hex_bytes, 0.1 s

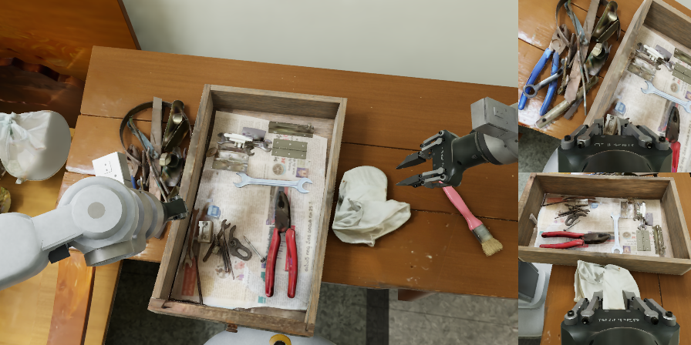R 253 776 298, -50 86 5, 10 1 99, 30. L -146 831 245, 17 94 30, 94 -25 25, 22. Camera 951, 0 93 36, 100 0 0

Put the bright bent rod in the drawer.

800800800800800800B4F85C73B7F07E47D47A3CAE
